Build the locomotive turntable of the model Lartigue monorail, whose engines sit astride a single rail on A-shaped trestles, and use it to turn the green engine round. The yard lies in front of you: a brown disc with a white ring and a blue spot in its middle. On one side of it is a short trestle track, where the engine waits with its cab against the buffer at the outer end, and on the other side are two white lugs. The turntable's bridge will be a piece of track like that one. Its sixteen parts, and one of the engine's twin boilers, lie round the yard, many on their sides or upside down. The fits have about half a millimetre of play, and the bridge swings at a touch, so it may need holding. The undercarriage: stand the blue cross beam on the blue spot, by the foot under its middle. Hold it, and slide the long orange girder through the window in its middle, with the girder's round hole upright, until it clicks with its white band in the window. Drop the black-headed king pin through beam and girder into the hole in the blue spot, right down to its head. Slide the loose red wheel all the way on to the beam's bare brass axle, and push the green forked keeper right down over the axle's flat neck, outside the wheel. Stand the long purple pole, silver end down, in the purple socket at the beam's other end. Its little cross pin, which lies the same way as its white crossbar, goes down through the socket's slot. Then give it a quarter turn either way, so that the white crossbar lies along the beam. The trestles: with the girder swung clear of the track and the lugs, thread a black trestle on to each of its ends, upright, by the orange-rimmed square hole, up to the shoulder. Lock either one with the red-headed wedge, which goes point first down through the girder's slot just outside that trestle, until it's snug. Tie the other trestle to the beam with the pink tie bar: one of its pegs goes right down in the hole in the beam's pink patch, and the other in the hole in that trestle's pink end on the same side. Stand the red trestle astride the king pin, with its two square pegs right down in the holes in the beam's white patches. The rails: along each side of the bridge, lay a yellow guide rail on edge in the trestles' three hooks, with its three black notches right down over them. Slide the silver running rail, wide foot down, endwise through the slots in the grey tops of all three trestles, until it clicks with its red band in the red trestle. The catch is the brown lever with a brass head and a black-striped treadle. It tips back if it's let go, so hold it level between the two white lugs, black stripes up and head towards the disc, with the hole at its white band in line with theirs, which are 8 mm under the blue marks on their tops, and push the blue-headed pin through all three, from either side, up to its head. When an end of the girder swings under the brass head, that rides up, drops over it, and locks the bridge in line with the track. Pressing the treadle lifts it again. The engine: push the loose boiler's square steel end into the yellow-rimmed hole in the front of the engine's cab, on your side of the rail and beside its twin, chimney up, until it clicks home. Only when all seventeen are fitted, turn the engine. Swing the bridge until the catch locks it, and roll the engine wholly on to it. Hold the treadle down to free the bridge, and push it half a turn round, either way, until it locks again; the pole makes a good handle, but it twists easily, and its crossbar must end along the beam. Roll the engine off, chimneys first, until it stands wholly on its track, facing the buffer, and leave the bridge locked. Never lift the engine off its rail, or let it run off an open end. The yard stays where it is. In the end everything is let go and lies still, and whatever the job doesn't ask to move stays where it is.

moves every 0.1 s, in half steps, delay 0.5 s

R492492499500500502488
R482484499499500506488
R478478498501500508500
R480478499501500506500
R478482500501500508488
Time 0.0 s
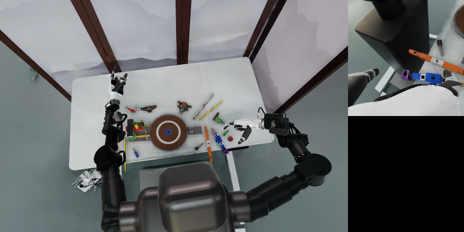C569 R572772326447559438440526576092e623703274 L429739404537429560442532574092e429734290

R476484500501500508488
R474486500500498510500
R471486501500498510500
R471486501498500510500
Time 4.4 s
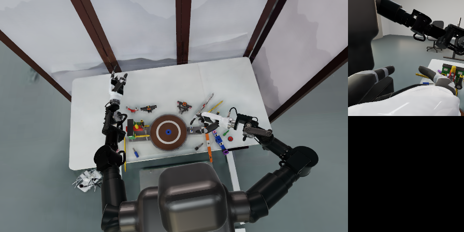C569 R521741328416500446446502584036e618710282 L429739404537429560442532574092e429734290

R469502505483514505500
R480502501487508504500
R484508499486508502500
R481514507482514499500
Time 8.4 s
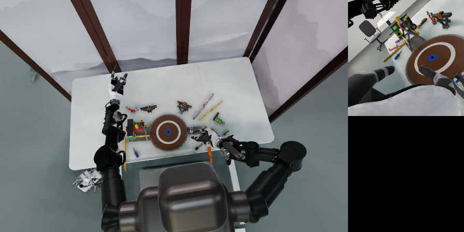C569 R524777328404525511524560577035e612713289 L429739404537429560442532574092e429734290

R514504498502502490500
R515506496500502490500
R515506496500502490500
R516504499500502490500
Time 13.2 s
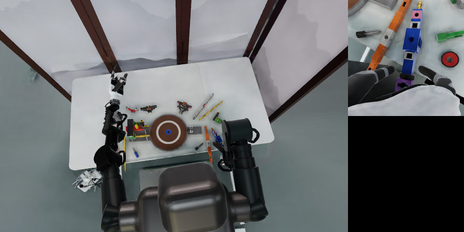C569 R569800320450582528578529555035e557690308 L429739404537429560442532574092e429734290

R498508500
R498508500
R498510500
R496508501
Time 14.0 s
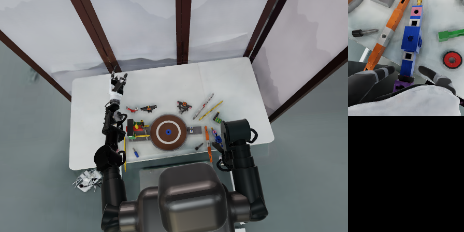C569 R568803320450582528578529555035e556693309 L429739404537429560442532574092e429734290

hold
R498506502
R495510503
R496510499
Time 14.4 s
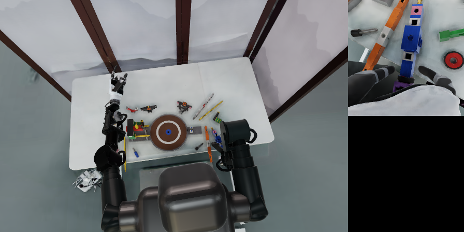C569 R568804320450582528578529555035e556694309 L429739404537429560442532574092e429734290

R496510499
R496510501
R496510499
R496508499
R496508499
R496508499
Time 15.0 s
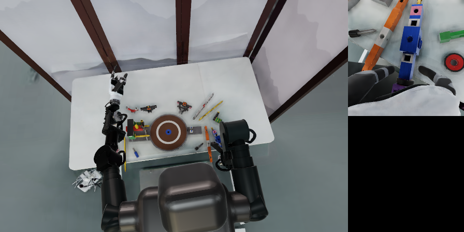C569 R567805321450582528578529556035e556695309 L429739404537429560442532574092e429734290

R498506498498500500491
R500506498498500500491
R500504500500500500489
R500504498500500500493
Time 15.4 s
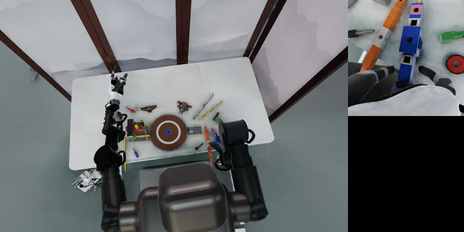C569 R566807321450582528578529556035e555696309 L429739404537429560442532574092e429734290

R500502498500500500481
R500502498500500500483
R500502498500500500484
R500502498500500500484
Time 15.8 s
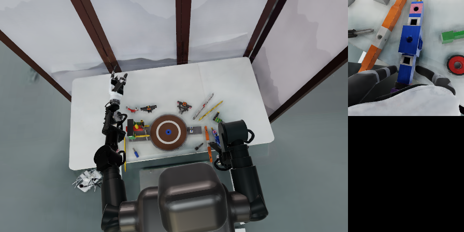C569 R566808321450582528578529555024e555697309 L429739404537429560442532574092e429734290

hold
R498496500
R498492500
R500486500
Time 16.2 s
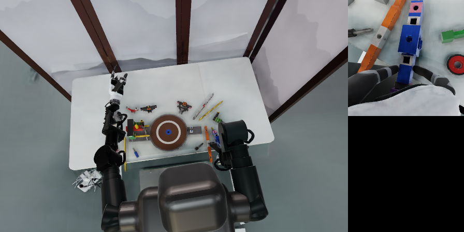C569 R566808321450582528578529555020e555697309 L429739404537429560442532574092e429734290

R500480502
R499484504
R499492506
R499496504
R499496504
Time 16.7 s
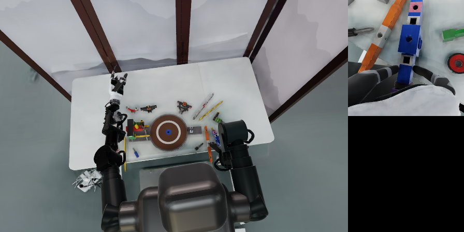C569 R566807321450582528578529555020e555697309 L429739404537429560442532574092e429734290

R499496504
R499496504
hold
hold
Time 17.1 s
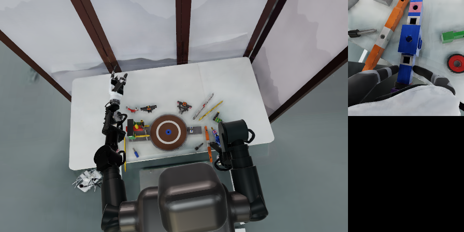C569 R566805321450582528578529555020e555695309 L429739404537429560442532574092e429734290

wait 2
R498488500500496500490
R496476499500492500490
R496470501500492500490
R497482504
R491484505500484500490
R484482501500470500490
R488488500500480500490
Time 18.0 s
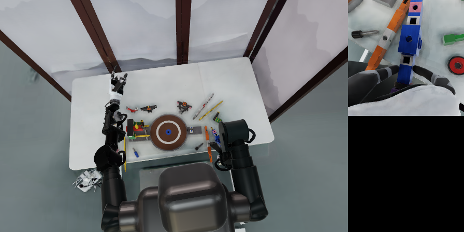C569 R566804321449582527577529557020e555693309 L429739404537429560442532574092e429734290

R486492502500480500490e512490500
R479490505498470500490e514486498
R489490504500482500490
R489490506502484500490
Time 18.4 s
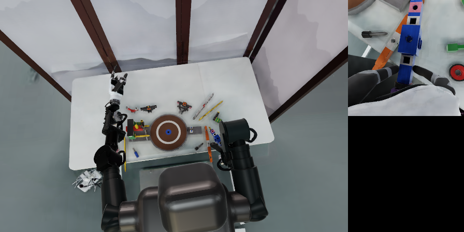C569 R564800321446582521570529565020e555689308 L429739404537429560442532574092e429734290

R479492505500474500490
R479492505500478500490
R479494507500480500490e514490498
R477494506500476500490e518488499
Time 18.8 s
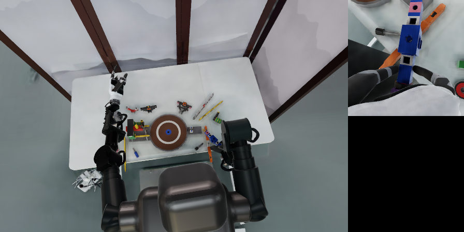C569 R560798321443582510557530576020e555687307 L429739404537429560442532574092e429734290

R480492513502480500490
R489496508500488498490
R485496508500488498490
R476496508500484500490e510492500
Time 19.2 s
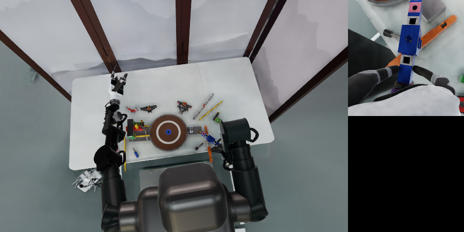C569 R556796322442582501544531584020e554685306 L429739404537429560442532574092e429734290

R472496510500480500490e514492500
R480494513502484500490
R478494511502486500490
R474498510500486500490
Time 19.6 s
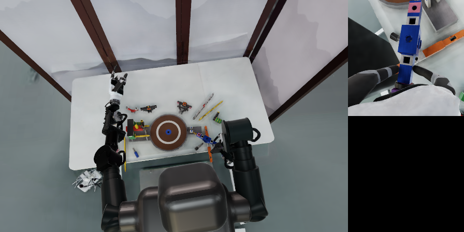C569 R552795323443582493533531589020e555683306 L429739404537429560442532574092e429734290

R472498510500486500490
R472496510502484498490e504496499
R472498510500484498490e508496499
R477498515502490500490
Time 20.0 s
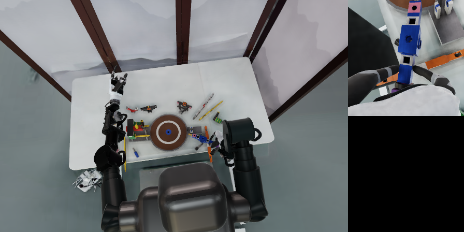C569 R546794324444581486521531593020e556681306 L429739404537429560442532574092e429734290

R474498512502492500490
R472498508500490500490
R470498509500490500490
R470498509500490500490e506500501
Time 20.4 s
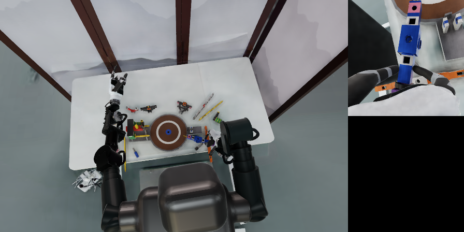C569 R540794325446582479510531595020e554681305 L429739404537429560442532574092e429734290

R470500509500490500490e512502504
R479500515502494500490
R485502508
R481502503500496498490
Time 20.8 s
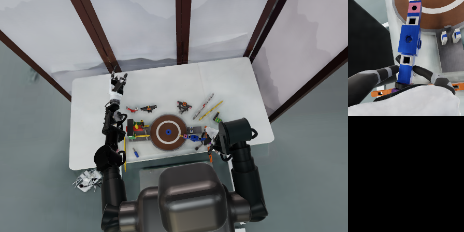C569 R535793328447581476504531595020e553680305 L429739404537429560442532574092e429734290

R475502506e508506503
R470502509500496500490e513508506
R479504515500498500490
R476504510
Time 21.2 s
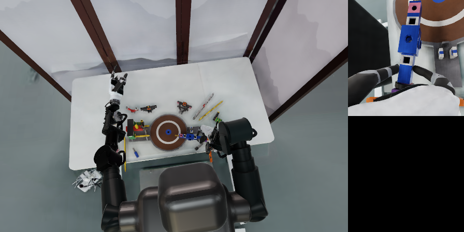C569 R530793330449581473497530595020e553680305 L429739404537429560442532574092e429734290

R472504508500496500490
R473504506500496500490e505512505
R477504504500496500490e513512508
R484504510
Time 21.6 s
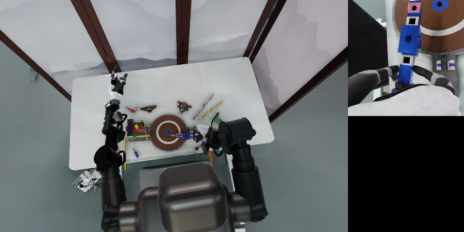C569 R524793331450582472495530595020e553681305 L429739404537429560442532574092e429734290

R478506511502502498490
R472506510
R472508508e505520507
R472508508e513522510
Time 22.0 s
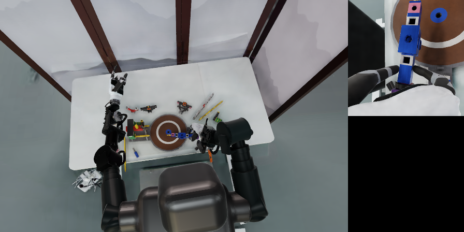C569 R518793333451582470491530595020e552682305 L429739404537429560442532574092e429734290

R480508511
R476506510
R477508504
R479510503500504498490e503524507
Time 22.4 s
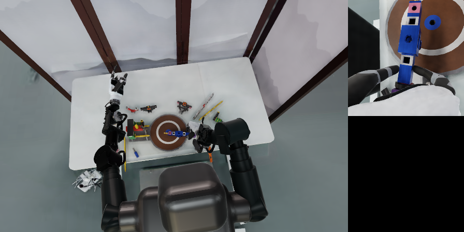C569 R513793335451583471492528596019e551684305 L429739404537429560442532574092e429734290

R479512503500506498490e507528509
R487514508500508500490
R487512508500506500490
R483512503500506500490
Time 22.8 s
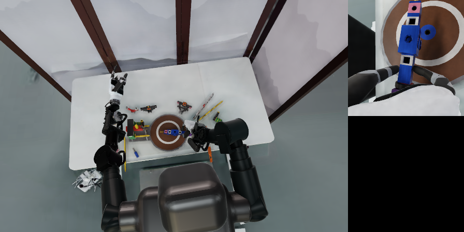C569 R508794337451583472492528596019e551687307 L429739404537429560442532574092e429734290

R486510502e503524505
R486510500498504500490e509524506
R495510505498506500490
R493508505500504500490
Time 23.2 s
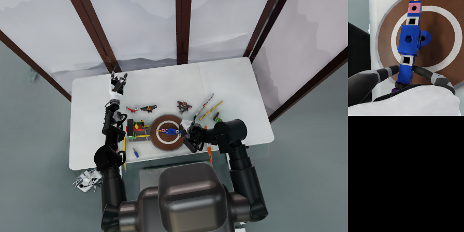C569 R505795339451583474496527596019e551691307 L429739404537429560442532574092e429734290

R489508502500504500490
R492508499
R496508497e508518503
R496510497e511520506
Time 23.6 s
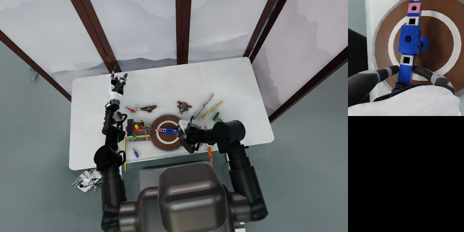C569 R501796340450583476499527596019e551694308 L429739404537429560442532574092e429734290

R504514503
R502512502
R498510500500502498490
R496510497
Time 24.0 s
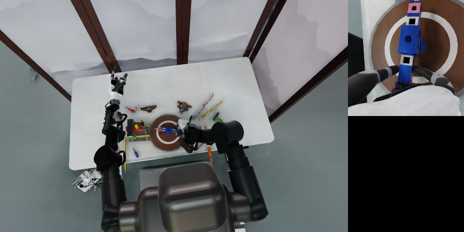C569 R500797340449583477500527596019e550696308 L429739404537429560442532574092e429734290

R498512498
R500512498e508518503
R498512498498502500490e508518503
R502512500
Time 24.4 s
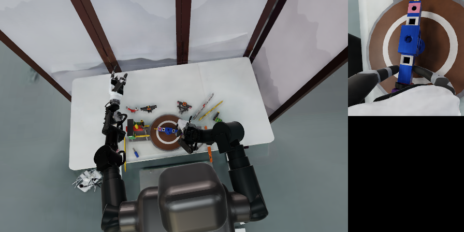C569 R500799341449583477501527596019e551698309 L429739404537429560442532574092e429734290

R500512502
R498510498
R501506496
R501504496
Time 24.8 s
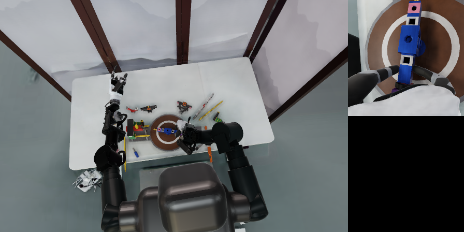C569 R499800340450584478501527596019e551700309 L429739404537429560442532574092e429734290

R501504496
R501504496
R501504496
R500504498
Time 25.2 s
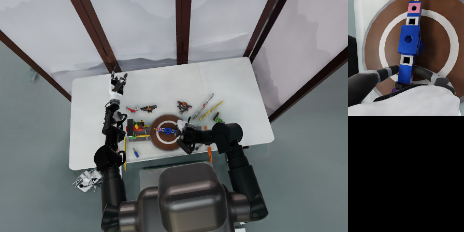C569 R499801341449583478503527596019e551702309 L429739404537429560442532574092e429734290

hold
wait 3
R502502500502504502490
R502506500502506502490
R502508500501504504490
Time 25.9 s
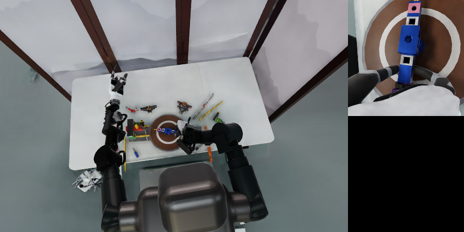C569 R499802341450583478503527596019e551702309 L429739404537429560442532574092e429734290

R500506502
R502506502
R500502502
hold
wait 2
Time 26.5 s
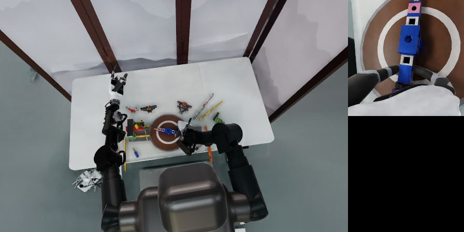C569 R499803341448583479505527596019e551704309 L429739404537429560442532574092e429734290

R500500502500500500514
R500500500500500500508
R500498500500500500518
R500494498500500500515
R504484501500500500509
R507474507
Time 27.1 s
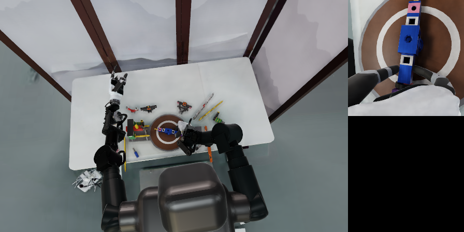C569 R499804341447583480505527596019e551704309 L429739404537429560442532574092e429734290

R511470510502498500495
R511470508502494500495
R511468510502492500500
R517470507506482499500
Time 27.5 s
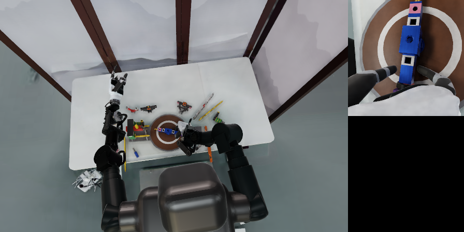C569 R499803340447582479504527596031e552704309 L429739404537429560442532574092e429734290

R522474502510470500500
R518484501506480501500e536488504
R520488499504482501500e538496502
R528496490504478499500
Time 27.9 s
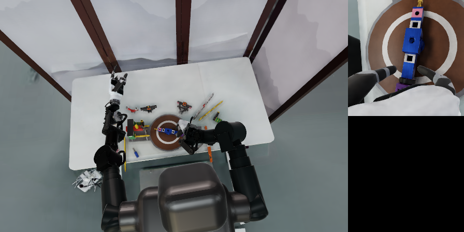C569 R501798341448582478502526596032e554699309 L429739404537429560442532574092e429734290

R528496490504480499500
R524494492506480501500
R526494492506478501500
R528494490506478499500
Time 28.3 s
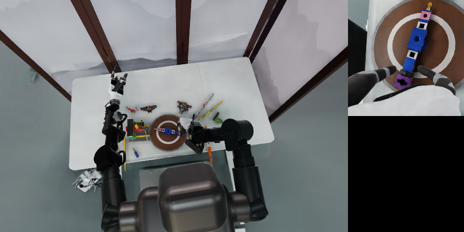C569 R503794341452584474485521597032e559695310 L429739404537429560442532574092e429734290

R517494495504488501500e531500499
R517496495504490501500e533504499
R530504489502484498500
R531502485504480499500
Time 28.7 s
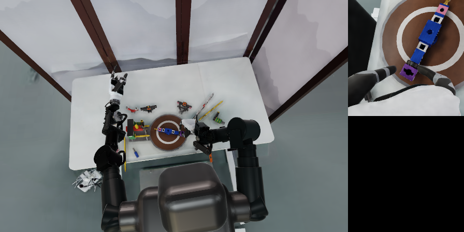C569 R508794338457585470469517593032e565693310 L429739404537429560442532574092e429734290

R522498491504486501500
R519498493504486501500
R524500490504482501500
R526498488504482501500
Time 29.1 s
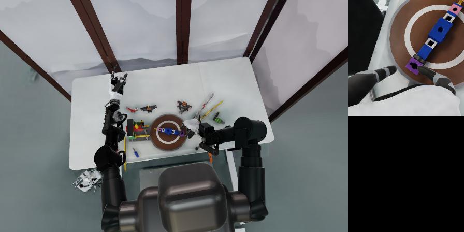C569 R512793336461586468457514589032e570693309 L429739404537429560442532574092e429734290

R524498490504486499500e531500495
R524498492506486499500e534502493
R530504489504486501500
R529504486504484501500
